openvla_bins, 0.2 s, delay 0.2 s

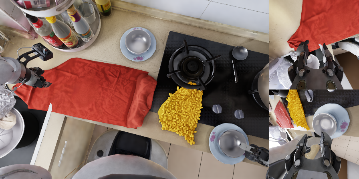R 413 218 648, -43 -20 88, 74 48 48, 45. L -365 -36 698, 8 11 99, 80 59 -13, 43. Camera 807, 0 -16 -99

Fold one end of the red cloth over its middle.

120 123 130 126 132 124 98 119 128 130 127 128 130 93
